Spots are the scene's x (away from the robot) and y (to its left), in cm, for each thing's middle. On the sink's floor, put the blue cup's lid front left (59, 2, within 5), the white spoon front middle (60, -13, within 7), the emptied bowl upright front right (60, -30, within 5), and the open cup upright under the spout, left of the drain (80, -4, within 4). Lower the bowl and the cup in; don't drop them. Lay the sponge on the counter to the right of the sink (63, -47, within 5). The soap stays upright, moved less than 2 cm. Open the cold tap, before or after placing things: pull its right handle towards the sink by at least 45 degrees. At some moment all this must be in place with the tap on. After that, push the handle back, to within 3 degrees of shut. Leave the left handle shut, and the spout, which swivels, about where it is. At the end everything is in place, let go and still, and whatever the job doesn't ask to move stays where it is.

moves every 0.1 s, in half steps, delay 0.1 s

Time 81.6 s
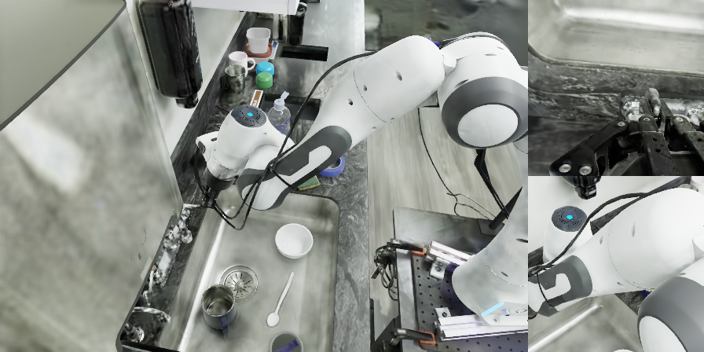C548 R458689397462592508489504401011e580574364

R504500482
R504500482
R504500482
R504500482
R504500482
R504500482
R504500482
R506500500503484497515
R510500516509468497515
R507500538516450495515
R504500566521442494506
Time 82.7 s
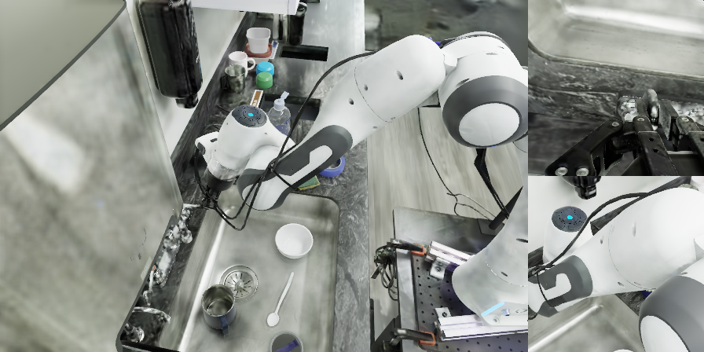C548 R459689397462592508497507400022e581574365

R493502588525436493500
R480504594528432492500
R460506596530430493500
R444510595529430495500
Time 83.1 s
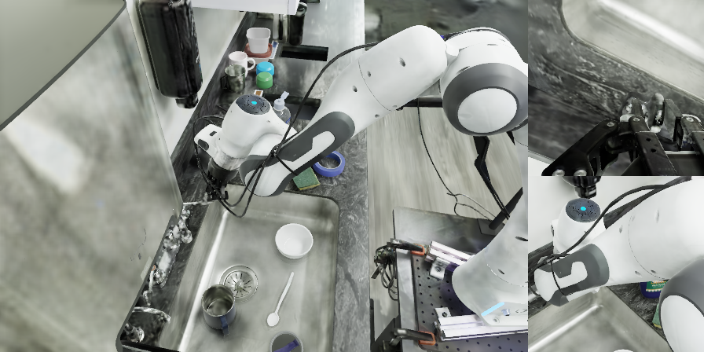C548 R461687404463593507528518406025e583574370

R431514589527434496500
R425516583526438498500
R427516571521450500500
R434518561516460501500
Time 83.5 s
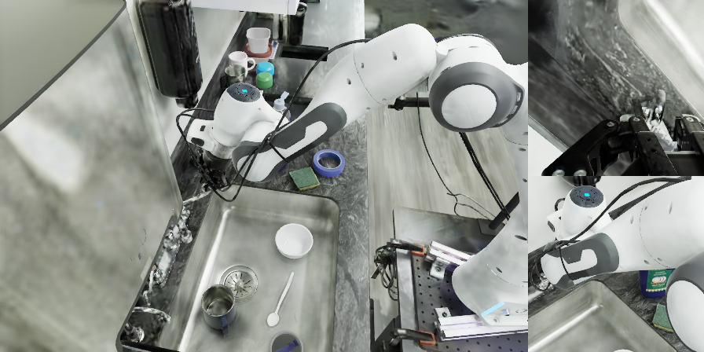C548 R456687412464593507557527422025e581578375

R448518550510476501500
R461516544506486502500
R468514540504492501500
R473514538
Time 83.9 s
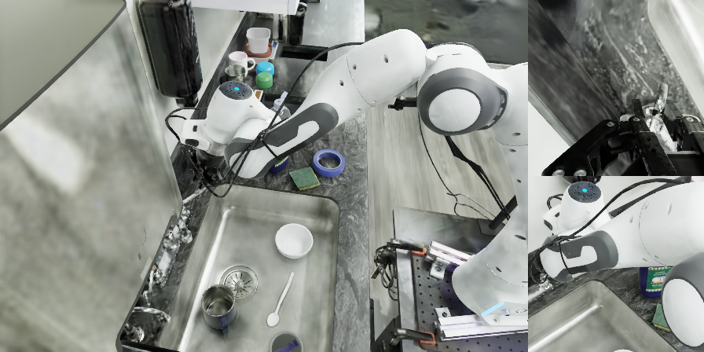C548 R452687414464593506566530431025e579583378

R476512536
R478512537
R478512535
R481508532
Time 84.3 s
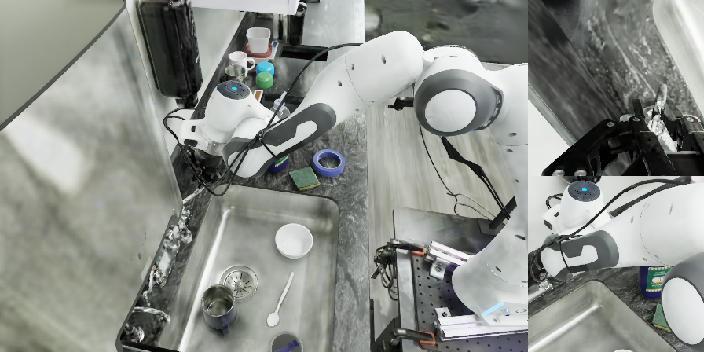C548 R451688416464593506568530433025e579584379

R484500524
R487492513
R489488509
R489488509
